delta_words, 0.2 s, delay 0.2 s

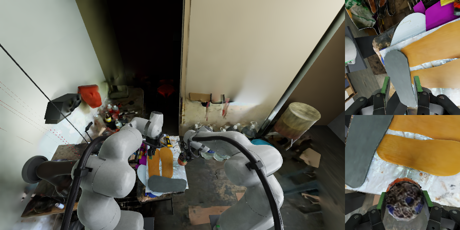R 75 1035 556, -48 86 -16, -32 0 95, 59. L -155 943 524, -16 91 -38, 26 41 87, 40. Camera 1160, 0 71 71, 100 1 0

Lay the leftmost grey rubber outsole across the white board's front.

R left 28 down 25 away 11 tipnear 1 cw 1 tipleft 1 close 40 L right 0 open 1
